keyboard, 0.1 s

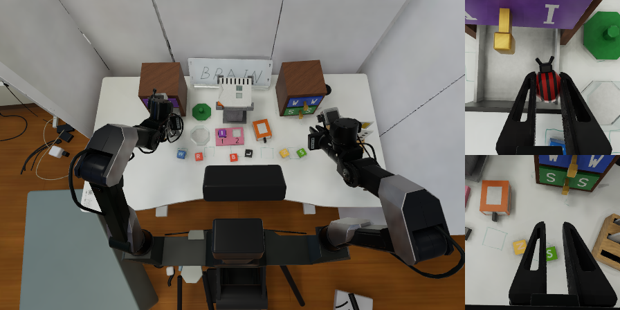R 267 758 342, -17 64 75, 97 0 23, 20. L -239 862 434, -1 75 66, 100 -1 4, 25. Camera 983, 0 95 32, 100 0 0

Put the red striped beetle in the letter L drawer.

L> a3 f6 w1 k1 x14
